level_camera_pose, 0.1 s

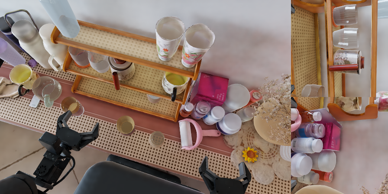R 252 636 10, 15 28 95, 99 -1 -15, 107. L -213 656 151, 37 24 89, 92 0 -39, 105. Camera 814, 0 95 32, 100 0 0
R563659253515528595599499485107 L447664288537524589592500461105

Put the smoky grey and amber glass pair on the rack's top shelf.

L435673288534521592594501465095
